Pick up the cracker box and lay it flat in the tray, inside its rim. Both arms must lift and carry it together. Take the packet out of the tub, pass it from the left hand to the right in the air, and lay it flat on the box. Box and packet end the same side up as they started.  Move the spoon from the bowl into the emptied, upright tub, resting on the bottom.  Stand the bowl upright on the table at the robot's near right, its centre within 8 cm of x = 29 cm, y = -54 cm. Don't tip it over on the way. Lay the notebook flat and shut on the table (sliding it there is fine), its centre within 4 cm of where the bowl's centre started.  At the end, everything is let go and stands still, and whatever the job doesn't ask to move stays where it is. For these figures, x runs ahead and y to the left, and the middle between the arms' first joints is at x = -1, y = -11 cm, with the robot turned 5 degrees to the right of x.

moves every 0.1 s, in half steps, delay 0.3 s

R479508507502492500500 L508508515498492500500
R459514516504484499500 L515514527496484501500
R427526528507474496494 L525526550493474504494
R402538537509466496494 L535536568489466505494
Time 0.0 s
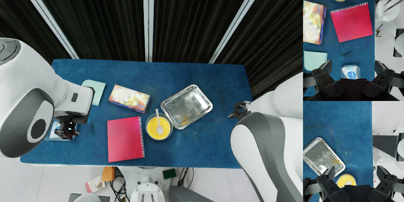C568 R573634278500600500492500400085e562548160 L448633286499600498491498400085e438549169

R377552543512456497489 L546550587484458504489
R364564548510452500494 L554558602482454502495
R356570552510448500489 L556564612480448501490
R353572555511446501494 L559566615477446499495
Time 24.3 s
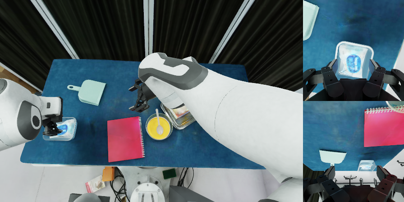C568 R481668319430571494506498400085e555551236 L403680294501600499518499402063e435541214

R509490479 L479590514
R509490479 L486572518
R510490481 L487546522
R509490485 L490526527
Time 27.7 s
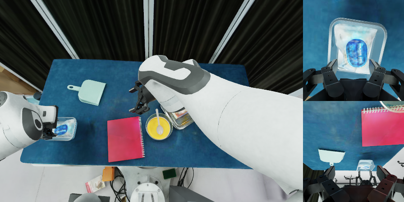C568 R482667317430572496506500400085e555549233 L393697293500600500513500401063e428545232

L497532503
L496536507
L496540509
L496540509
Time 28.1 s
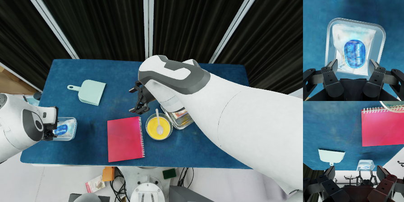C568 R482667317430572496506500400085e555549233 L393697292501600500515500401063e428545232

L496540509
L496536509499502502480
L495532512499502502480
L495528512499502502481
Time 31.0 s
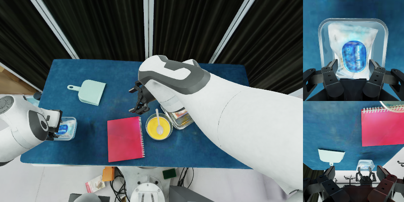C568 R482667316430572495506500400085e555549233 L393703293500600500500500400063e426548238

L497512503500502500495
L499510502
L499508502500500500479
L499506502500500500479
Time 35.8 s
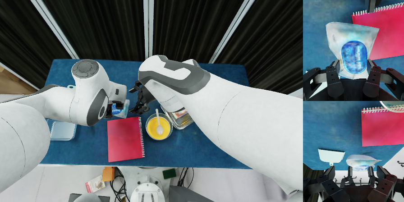C568 R482667316430572495506500400085e555549233 L464677312500600502496502400052e445542221

L518482500497494503490
L507484496497492503490
L502484493497492503490
L500484492497492503490
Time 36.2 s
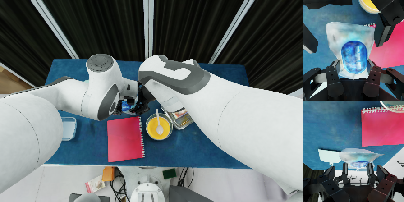C568 R482667316430572495506500400085e555549233 L472675315501600501496501400052e446542224

L500484492497494503490
L500484492497494503490
L499486494499494502490
L497488497
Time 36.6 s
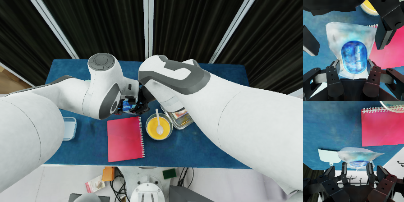C568 R482667316430572495506500400085e555549233 L473675315501600501496501400052e446542224

L495490495
L493492496
L491492496
L493492496
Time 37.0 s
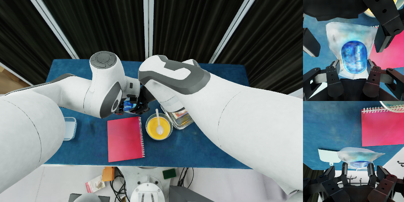C568 R482667316430572495506500400085e555549233 L474675315501600499499499400052e446542224

L495494495
L497496495
L497500495
L497502495
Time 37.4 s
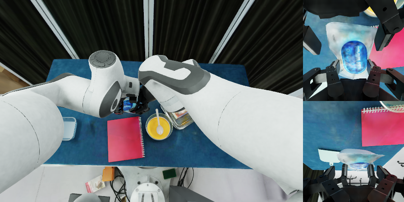C568 R482667316430572495506500400085e555549233 L474674315501600499500499400052e446542224

L497504497
L498504499
hold
hold
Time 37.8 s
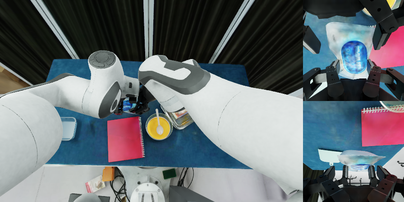C568 R482667316430572495506500400085e555549233 L473673314500600499499499400052e446542223

L501500504
L501500504
L501500504
L501500504
L501500504
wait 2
R495504495500514500500
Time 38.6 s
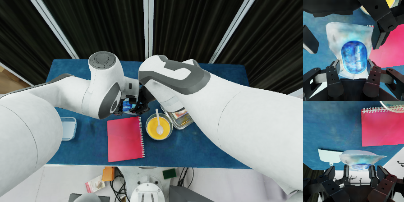C568 R482667316430572495506500400085e555549233 L473674314500600499499499400052e446542223

R491510490500528500500
R487516491502528500500
R485520491503520497500
R486520495504512499500
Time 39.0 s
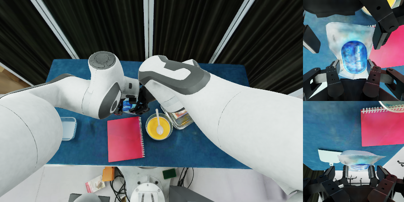C568 R482667316430571497502499400085e555549232 L473673314500600500499500400052e446542223

R490518502504508501500
R494516508502506501500
R494520510504506501500
R495526512504506501500
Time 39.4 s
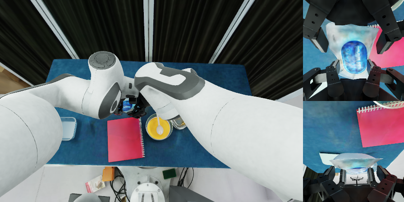C568 R481670314431572501496498400085e554548231 L473673314500600500499500400052e446542223

R495524512504504501500
R492526510
R491528513
R491528513
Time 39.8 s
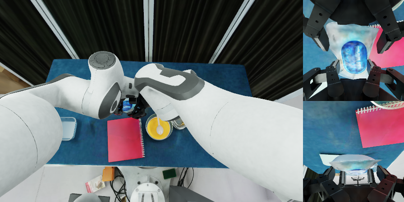C568 R481671314431572502495498400085e554548231 L473673314500600500499500400052e446542223

R491528513
R489526513
R489526513
R490522511
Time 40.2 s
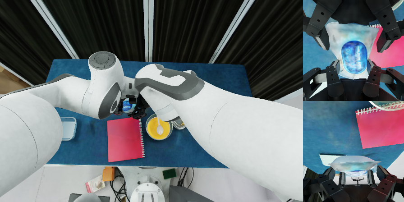C568 R481671314431573502495498400085e554549231 L473673314500600500499500400052e446542223

R490514511
R491504513
R493496512
R497492511
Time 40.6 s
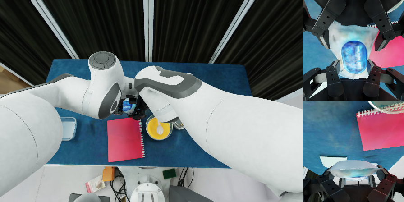C568 R481674314431573504494500400085e554550233 L473674314500600500499500400052e446542223

R499492506
R502494501
R504498499
R503498497
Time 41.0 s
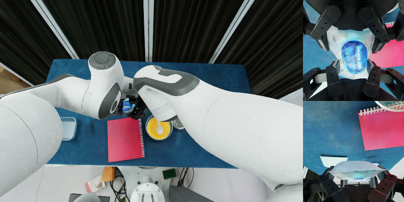C568 R480675315431572504494500400085e553550235 L473674314500600500499500400052e446542223

R503498497
R503498497
R503498497
R503498497
R501498498
R501498496
R501498496
R501498496
R501498496
R501498496
R501498496
R501498496
R501498498
R503498497
R503500497500500500465
R501498498500500500465
R501498496500500500466
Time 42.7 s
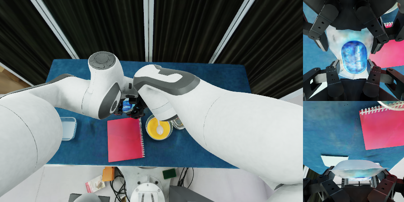C568 R480675316431572504494500400085e553550235 L473674314500600500499500400052e446542223

R501498498500500500481
R502498500500500500483
R502498500500500500483
R500498500500500500483
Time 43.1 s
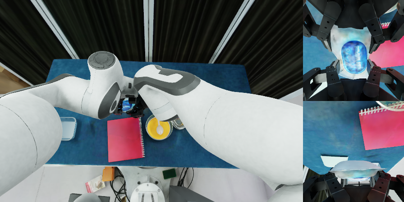C568 R480675315431572504494500400067e553550235 L473673314500600500500500400052e446542223

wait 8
L501500498500500500529
L502500500500500500529
L502500500500500500529
L500500500500500500520
L496500501500500500508
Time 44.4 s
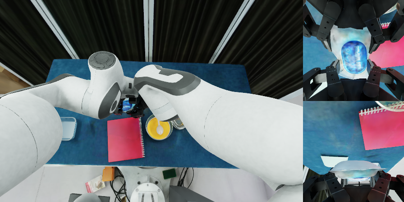C568 R480674315431572504494500400067e554550235 L473673314500600500499500400056e446542223

L496500501
L496500501
L496500501
L496500501
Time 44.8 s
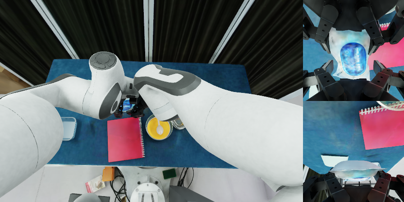C568 R480674315431572504494500400067e554550234 L473674314500600500499500400080e446542223

L496500501
L496500501
L496500501
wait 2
R526502506500494500490 L494474499
R552502512500488500490 L492448500
R592504521500480500490 L498430499500490498500
R621502530502474500490 L507418494501480498500
R646500540502468501490 L521432486503466495493
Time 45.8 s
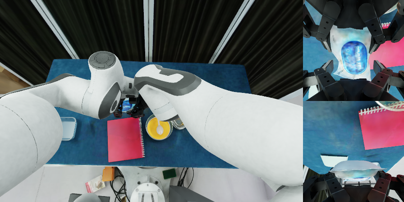C568 R481674315430572503495500400067e554550235 L473673314500600500499500400080e446542222

R656498548504466501490 L534454479504456493493
R657498552504464501490 L547478474504450493490
R656504554504462501490 L554494470504446491500
R652512555502460501490 L556504468504446491493
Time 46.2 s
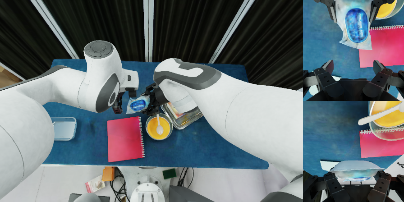C568 R498675317431572494507498400067e559550236 L473665316501600499510499400077e446541218

R651520560501458504490 L554506470506444492500
R651528562501458504490 L552506475508444492492
R652534566501460504490 L552506477508444492495
R639550563500464502490 L552504477510444491492
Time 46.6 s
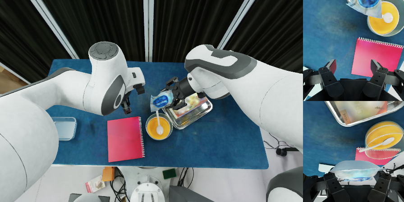C568 R523672321433573483524499403067e566552239 L480664313504600500535498406068e447541217

R625562558500466502490 L550506477511444493500
R594580549500472502490 L550506477511444493492
R572592542500476502490 L550506475511444493500
R547596534500482502490 L550506477511444493492
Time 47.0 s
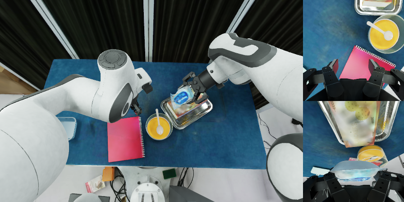C568 R545673327437572472541499409067e573558247 L488666311506600503560499420060e448541216

R533594527500486502490 L548506478511446495500
R524576521500490500490 L547508480511446495493
R519560520502492500490 L545508481514446497500
R519546520504492499490 L543510483514446497492
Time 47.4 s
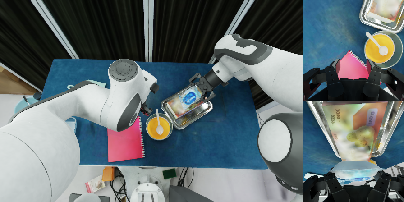C568 R554683330439572466548499412067e577567256 L495667309507599508580499440052e449541215

R519536520504494499490 L543512483512446499495
R517530520506494499490 L544516485512446499492
R517528518506494499490 L543520489512446497500
R517526518506494499490 L545528491511448495489
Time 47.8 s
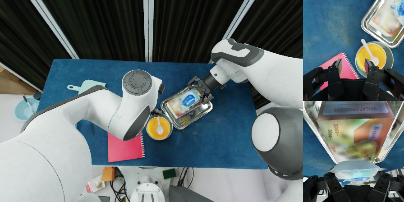C568 R555690330439571464550499413067e578571260 L503668306505599514593500464044e451541215

R517526518504496499490 L546534493509450496492
R517526518503496497490 L544542493507454496493
R517526518503496497490 L545546497507460494500
R514524517 L541556500505468495500
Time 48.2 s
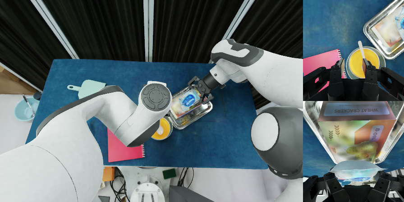C568 R555690331439571464550499414067e579572260 L508670304499598520600502492034e452541216

R509520512 L537564501502474493500
R506512507 L531560501501484494500
R501502504 L527552500498490492500
R498496500 L521532501499496494500
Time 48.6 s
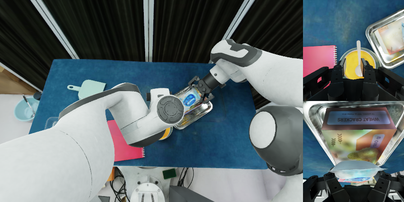C568 R557693332441572464552499414067e579574261 L512676302494597524599503512030e453543223

R498496500 L515516502
R498496499 L513506503
R497496497 L513500503
R499498496 L513500501
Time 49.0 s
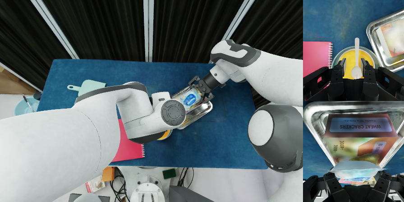C568 R558694333441572464552500415067e579575262 L514683302494597522598502518030e454545231

R499498496 L512502499
R499498496 L510502498
R499498496 L508504498
R499498496 L504504499
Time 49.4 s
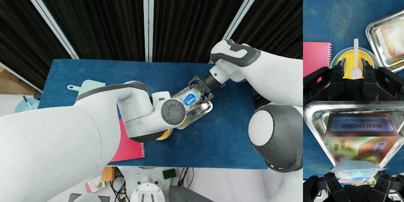C568 R557694333441572464552500415067e579575262 L515683303494597523598502518030e454545232

R499498496 L502504500
R499498496
R499498496
R499498496
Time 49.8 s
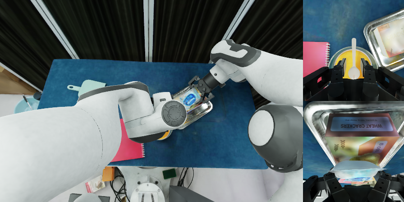C568 R557694333441572464552500415067e580575262 L516683303495597524598501518030e454546232

R499498496
R499498496
R499498496
hold
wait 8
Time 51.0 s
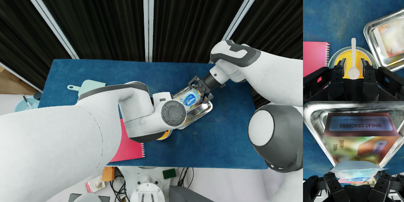C568 R557694333441572464552500415067e580575262 L516683303495597523598500518030e454546233

hold
hold
hold
hold
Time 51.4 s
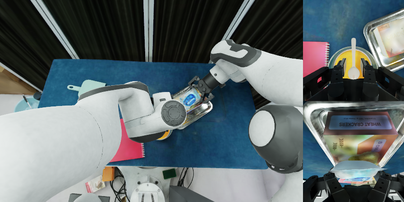C568 R557693333441572464552500414067e579575262 L516683303495597523598500518030e454546233

R500500502500500500518 L499510502
R500500502500500500518 L499520504
R500500502500500502518 L499528506
R500500502500500500511 L502534508498498499500
R498486499 L504536509
R497470495 L504534509
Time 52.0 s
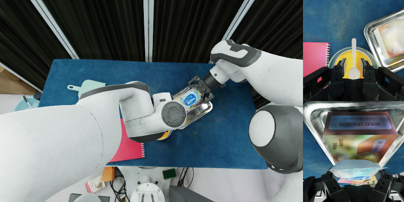C568 R557693333441572464552500414079e579574262 L516684303495597524598501517030e454546234

R494454491 L504532509
R494440485 L504528509
R503430489503500495500 L504526509
R513424495504500491500 L504524509
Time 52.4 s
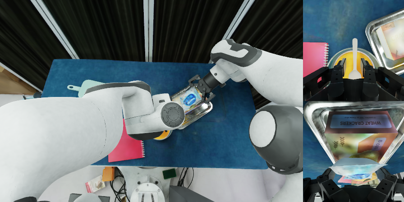C568 R557692333441572464552500414085e579573261 L515689304494597524598501518030e454548238

R513442495502500491500 L506518507
R518450498503500487500 L506514507
R518462500503500487500 L505508505
R521468501503500487500 L505506505
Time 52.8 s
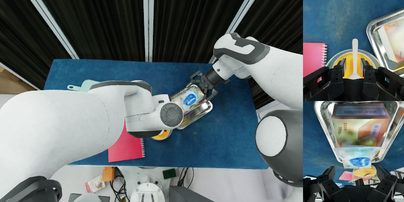C568 R558683334443575467551501414085e578568257 L515692304494597523598501518030e455550242

R519474503503502487500 L503504505
R518480506503502489500 L503504505
R513486503501500489500 L503504505
R511490503502500491500 L503504503
